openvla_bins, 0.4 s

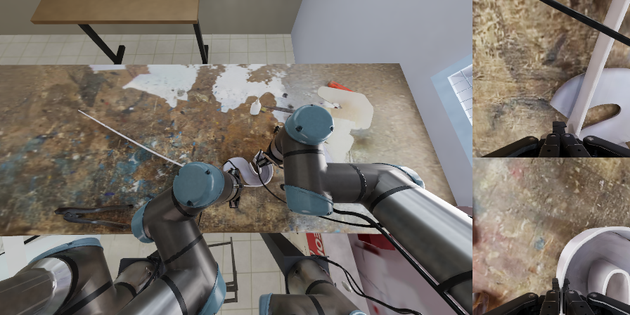R 132 16 536, -1 25 97, -90 41 -11, 5. L 12 120 509, 26 25 93, 1 -97 25, 0. Camera 565, 0 -25 -97

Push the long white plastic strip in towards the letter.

128 128 128 128 128 128 0 130 136 126 128 125 115 0
